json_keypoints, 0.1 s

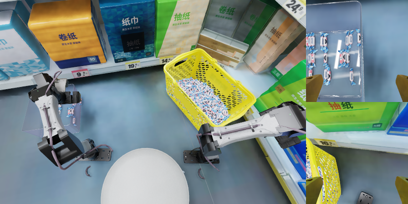R 65 -529 343, 30 -48 -83, -92 -39 -10, 94. L 257 444 197, 44 12 -89, 15 -99 -6, 94. Camera -164 -23 948, 48 0 -88, 2 -100 1
{"right": {"points": [29.3, -471.7, 442.1, 116.9, -507.0, 348.7, 12.5, -551.2, 337.0]}, "left": {"points": [204.3, 429.1, 304.0, 265.8, 387.5, 193.9, 248.5, 500.0, 200.8]}}

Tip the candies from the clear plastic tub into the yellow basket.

{"right": {"points": [29.0, -465.9, 450.1, 118.1, -504.6, 359.4, 13.8, -549.1, 347.7]}, "left": {"points": [204.5, 429.1, 276.7, 264.1, 406.9, 168.5, 252.8, 479.5, 172.4]}}
